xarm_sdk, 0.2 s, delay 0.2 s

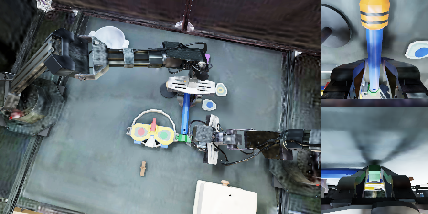R 1 -97 20, -6 72 -70, -100 -9 -1, 21. L 121 -62 23, -27 -3 -96, 10 -100 0, 21. Camera -101 -10 727, 26 5 -96, 21 -98 1
right.set_servo_cartesian([0.6, -96.7, 19.5, -179.3, 45.9, -84.6])
right.set_gripper_position(297)
left.set_servo_cartesian([120.9, -62.0, 22.6, 179.8, 16.0, 5.6])
left.set_gripper_position(297)

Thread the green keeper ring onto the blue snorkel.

right.set_servo_cartesian([-0.4, -95.1, 20.8, -179.4, 45.9, -84.9])
right.set_gripper_position(0)
left.set_servo_cartesian([112.3, -61.5, 22.2, 180.3, 16.0, 5.3])
left.set_gripper_position(0)
